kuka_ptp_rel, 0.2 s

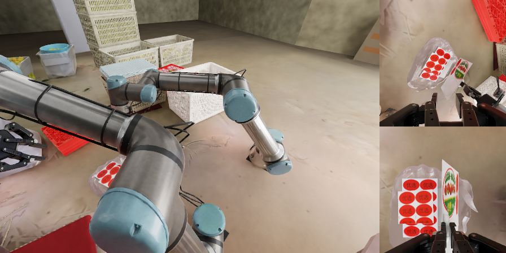R joints 126 -52 52 -93 -82 -160, 521 291 243, -3 13 -99, 28 -95 -14, 8. L joints 122 -72 53 -55 -122 170, 459 575 451, 9 -57 -82, 70 -55 45, 34. Camera -111 530 846, 51 -58 -64, -75 -66 1

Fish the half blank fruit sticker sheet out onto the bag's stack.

R: PTP_REL {A1 2.89, A2 4.47, A3 -5.70, A4 0.88, A5 -0.17, A6 2.89}
R: GRIP(0.0)
L: GRIP(34.1)
